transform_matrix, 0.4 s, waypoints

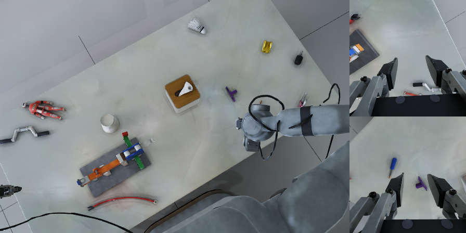R 264 -367 156, 22 -19 -96, 53 85 -5, 39. L 443 476 189, 1 -24 -97, 46 86 -21, 44. Camera 143 0 1365, 21 -12 -97, -48 -88 0
right matrix: -0.823 0.525 0.218 0.264 0.492 0.850 -0.190 -0.367 -0.285 -0.049 -0.957 0.156; gripper: 0.039
left matrix: -0.886 0.464 0.007 0.443 0.448 0.860 -0.245 0.476 -0.120 -0.214 -0.970 0.189; gripper: 0.044

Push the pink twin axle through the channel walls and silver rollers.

right matrix: -0.660 0.704 0.262 0.222 0.642 0.710 -0.289 -0.521 -0.389 -0.023 -0.921 0.133; gripper: 0.040
left matrix: -0.886 0.463 0.007 0.442 0.448 0.860 -0.245 0.476 -0.119 -0.214 -0.969 0.189; gripper: 0.045
